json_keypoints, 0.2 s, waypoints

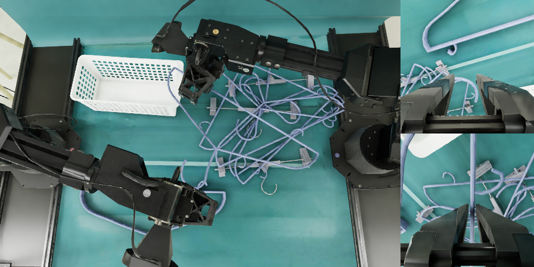R 142 -3 182, 0 -2 -100, 83 -55 1, 3. L -137 58 234, 2 2 -100, 30 95 3, 23. Camera -144 5 799, 26 1 -97, 0 -100 -1
{"right": {"points": [141.7, -0.8, 302.2, 132.1, 3.6, 182.1, 151.2, -9.0, 182.3]}, "left": {"points": [-138.6, 55.3, 354.1, -130.3, 78.5, 234.7, -143.2, 37.3, 233.6]}}

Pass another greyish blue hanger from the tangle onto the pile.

{"right": {"points": [124.5, 12.1, 307.1, 116.4, 16.9, 187.1, 132.9, 5.6, 187.2]}, "left": {"points": [-120.3, 42.4, 358.6, -112.4, 63.7, 238.8, -126.9, 22.4, 238.4]}}
